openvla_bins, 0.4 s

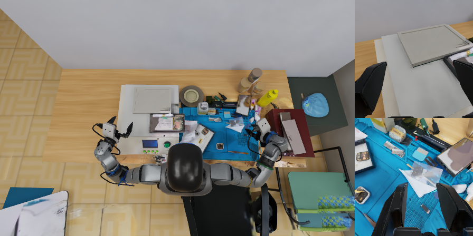R 370 50 927, -43 -37 82, 83 -52 20, 36. L -249 15 831, 34 -77 55, 94 32 -13, 82. Camera 1025, 1 -31 -95

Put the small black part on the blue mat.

135 141 157 93 163 57 69 128 128 128 128 128 128 255
